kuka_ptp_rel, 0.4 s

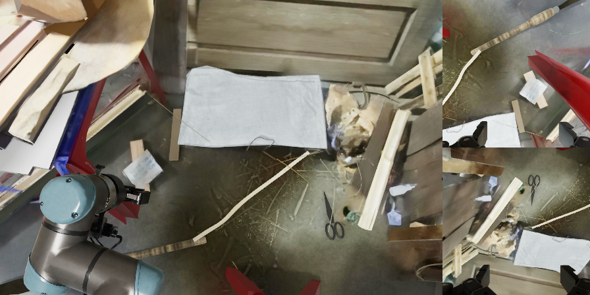R joints 45 -127 111 -95 -71 -42, 372 -446 623, 48 -1 -88, -1 100 -1, 88. L joints 61 -98 111 -121 -85 -5, 513 280 489, 32 -7 -94, 39 92 6, 88. Camera 239 86 1311, 38 -7 -92, -17 -99 0

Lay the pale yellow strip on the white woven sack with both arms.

L: PTP_REL {A1 -5.02, A2 13.63, A3 -0.35, A4 -8.46, A5 -1.49, A6 5.49}
